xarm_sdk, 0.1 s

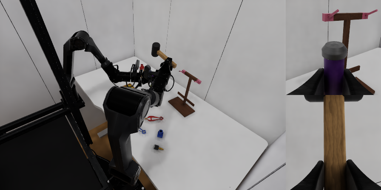R 401 -83 338, 83 50 25, -14 -24 96, 22. L 400 19 189, 77 -64 -4, -64 -77 2, 17. Camera -83 -512 696, 46 59 -67, 79 -61 0
right.set_servo_cartesian([401.1, -83.0, 337.6, 75.5, -7.2, 123.3])
right.set_gripper_position(186)
left.set_servo_cartesian([400.1, 18.8, 189.1, 156.0, -87.6, -15.6])
left.set_gripper_position(143)

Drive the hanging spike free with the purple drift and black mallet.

right.set_servo_cartesian([399.8, -102.8, 316.9, 77.8, -15.0, 121.7])
right.set_gripper_position(0)
left.set_servo_cartesian([399.2, 17.1, 205.6, 109.8, -88.5, 30.6])
left.set_gripper_position(0)
